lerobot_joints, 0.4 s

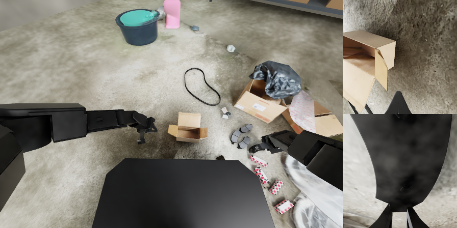R joints -28 35 63 -22 48 32 -6, 426 -565 26, 7 -35 -93, 98 20 -1, 14. L joints 48 -38 -100 76 -61 -7 29, 474 135 155, -2 -57 -82, 1 82 -58, 0. Torso joints 326. Base. Camera 216 27 768, 51 3 -86, 2 -100 -2
{"right_j1.pos": -28.4, "right_j2.pos": 35.2, "right_j3.pos": 62.7, "right_j4.pos": -21.5, "right_j5.pos": 48.3, "right_j6.pos": 32.5, "right_j7.pos": -6.1, "right_grip.pos": 14, "left_j1.pos": 48.3, "left_j2.pos": -37.6, "left_j3.pos": -99.6, "left_j4.pos": 76.0, "left_j5.pos": -60.8, "left_j6.pos": -7.3, "left_j7.pos": 29.4, "left_grip.pos": 0, "t1.pos": 326.0, "forward.pos": 0.0, "left.pos": 0.0, "turn_left.pos": 0.0}

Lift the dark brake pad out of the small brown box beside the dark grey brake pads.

{"right_j1.pos": -28.9, "right_j2.pos": 32.5, "right_j3.pos": 63.4, "right_j4.pos": -17.5, "right_j5.pos": 49.0, "right_j6.pos": 31.0, "right_j7.pos": -6.6, "right_grip.pos": 0, "left_j1.pos": 48.3, "left_j2.pos": -37.6, "left_j3.pos": -99.6, "left_j4.pos": 76.0, "left_j5.pos": -60.8, "left_j6.pos": -7.3, "left_j7.pos": 29.4, "left_grip.pos": 0, "t1.pos": 326.0, "forward.pos": 0.0, "left.pos": 0.0, "turn_left.pos": 0.0}
